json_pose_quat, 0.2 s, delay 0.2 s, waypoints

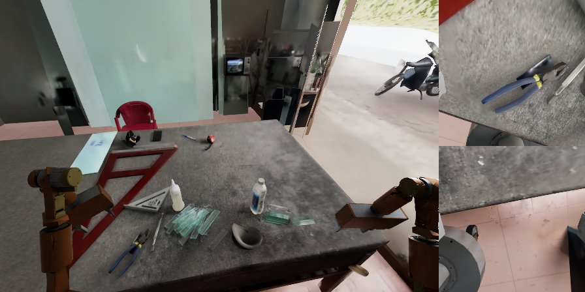R 469 -461 175, 18 0 -98, -2 -100 0, 84. L 482 446 184, 19 -2 -98, 61 -78 14, 84. Base. Camera 117 4 785, 81 1 -58, 1 -100 0
{"right": {"position": [0.469, -0.461, 0.175], "rotation": [0.001, 0.996, -0.008, 0.092], "gripper": 0.084}, "left": {"position": [0.482, 0.446, 0.184], "rotation": [0.042, 0.939, 0.330, 0.088], "gripper": 0.084}, "base": [0.000, 0.000, 0.000]}

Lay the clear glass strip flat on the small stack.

{"left": {"position": [0.482, 0.447, 0.184], "rotation": [0.042, 0.939, 0.331, 0.088]}, "base": [0.018, -0.006, 0.009]}
